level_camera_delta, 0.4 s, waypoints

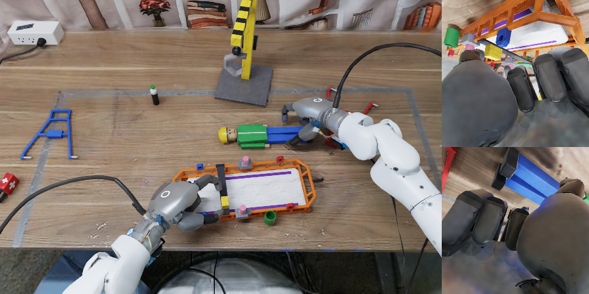R 182 849 560, -26 96 -1, 3 0 -100, 64, tips -41 -133 230, -38 -207 231, -10 -145 132, 11 -149 125, 27 -153 115. L -8 805 342, 69 70 17, -11 -14 98, 43, tips -32 140 237, -31 192 237, -4 146 139, 19 148 135, 33 153 123. Camera 879, 0 86 52, 100 0 0

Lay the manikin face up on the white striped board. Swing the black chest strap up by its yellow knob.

R495518500500500500498i500501500m500500500l500500500 L514514503500500500499i500501500m500500500
